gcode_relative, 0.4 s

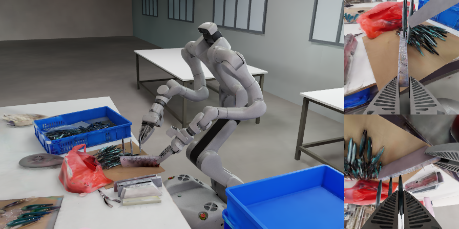R 488 109 148, 63 44 -64, -55 83 2, 10. L 411 173 42, 65 -29 -70, -41 -91 0, 26. Base. Camera 1011 1639 895, -40 -85 -34, -91 42 0

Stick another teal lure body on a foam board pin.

T1 G91 G1 X1.2 Y1.3 Z-8.7 A0.2 B-0.2 C0.0 S0.0
T2 G91 G1 X0.0 Y0.0 Z0.0 A0.0 B0.0 C0.0 S19.4
